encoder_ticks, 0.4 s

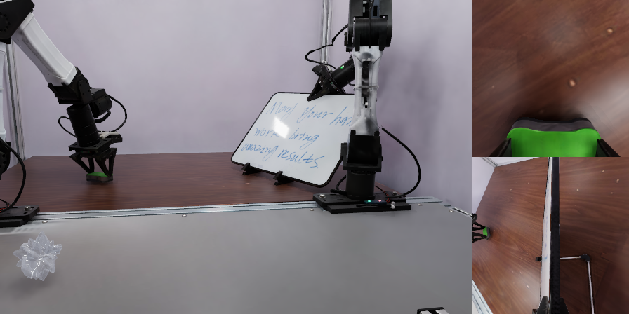R joints -23 96 87 -71 -52 -32, 356 -405 230, 40 69 -60, 39 -73 -57, 7. L joints -29 97 54 -28 2 5, 304 226 32, 26 -18 -95, -56 -83 1, 64. Camera -802 14 270, 97 -15 -18, -15 -99 0
1791,3146,3035,1243,1455,1684,7,1721,3155,2662,1726,2068,2104,64

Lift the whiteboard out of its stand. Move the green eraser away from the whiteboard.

1828,3127,3103,1133,1508,1640,0,1802,3070,2617,1687,2025,1969,50
